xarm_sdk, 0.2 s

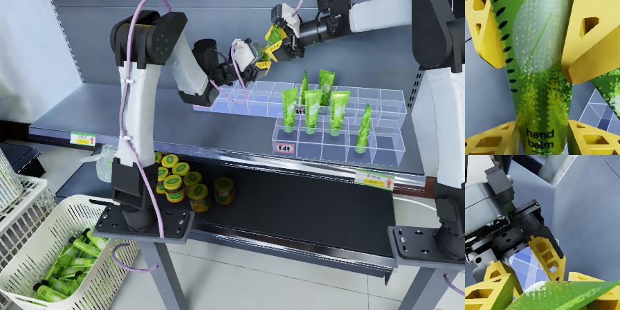R 435 63 682, 17 94 -31, 85 2 52, 35. L 462 80 631, 59 -80 8, -61 -51 -60, 30. Camera -416 1 1016, 75 17 -64, 16 -98 -8
right.set_servo_cartesian([434.8, 63.0, 681.6, 120.8, -52.6, 144.4])
right.set_gripper_position(324)
left.set_servo_cartesian([462.2, 80.3, 631.3, -82.6, -52.5, -149.7])
left.set_gripper_position(273)

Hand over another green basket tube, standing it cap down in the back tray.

right.set_gripper_position(0)
left.set_gripper_position(0)
